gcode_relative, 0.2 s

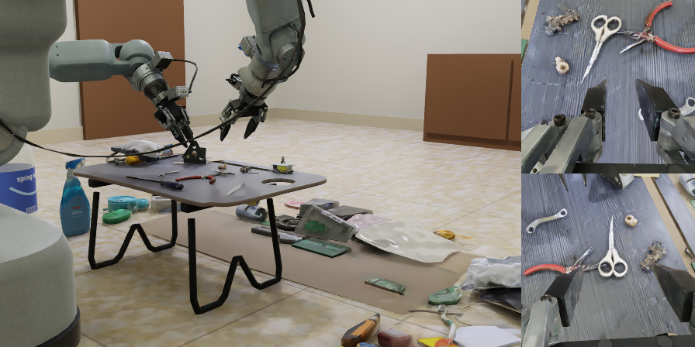R 513 -118 100, 15 62 -77, 97 -23 1, 65. L 497 31 72, 1 -68 -73, -100 -7 5, 25. Camera -505 -1156 295, 72 67 -19, 68 -73 0

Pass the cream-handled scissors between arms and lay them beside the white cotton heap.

T1 G91 G1 X0.0 Y1.1 Z-0.5 A0.0 B0.0 C0.0 S66.2
T2 G91 G1 X9.8 Y-20.4 Z-10.2 A1.3 B2.4 C-6.5 S25.0
